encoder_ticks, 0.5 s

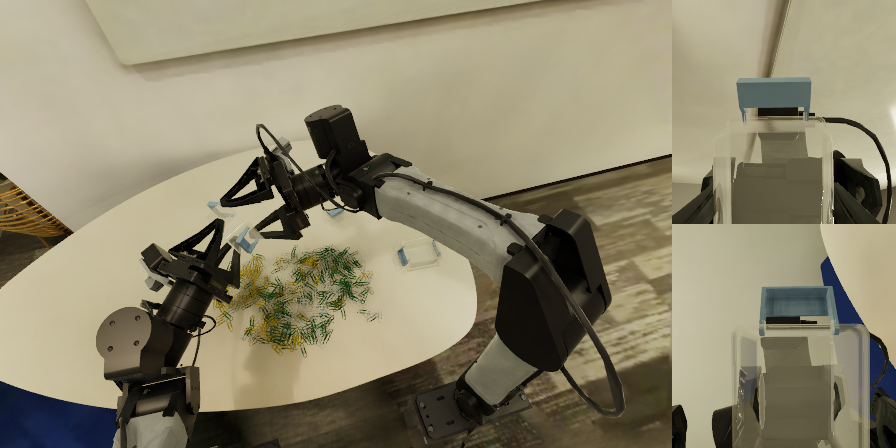R joints 24 99 78 -11 -68 63, 327 86 274, -8 98 -20, -3 -20 -98, 94. L joints -3 55 19 43 32 -105, 311 122 257, 81 -58 10, 4 21 98, 52. Camera 12 27 701, 52 -14 -84, -27 -96 0
2322,3170,2937,1925,1278,2765,94,2013,2671,2259,2535,2414,857,52

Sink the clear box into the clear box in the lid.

2327,3192,2940,1939,1298,2768,93,2013,2671,2259,2536,2414,856,46
